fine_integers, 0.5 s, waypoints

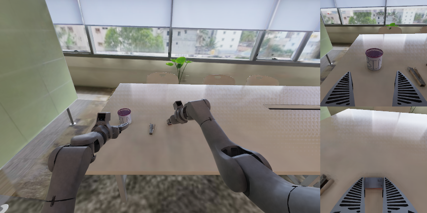R 640 -77 23, 68 19 -71, 27 -96 0, 51. L 487 260 114, 91 0 -42, 0 -100 0, 119. Base. Camera -107 27 583, 86 -2 -50, -1 -100 2
63967,-7651,2263,-27832,-3830,-11477,5052,48747,25977,11388,-26481,44,-16876,11910,0,0,0

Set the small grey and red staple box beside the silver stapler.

61375,-5260,5107,-26449,-7086,-10682,4558,48753,25982,11373,-26482,39,-16856,11911,-7,0,0
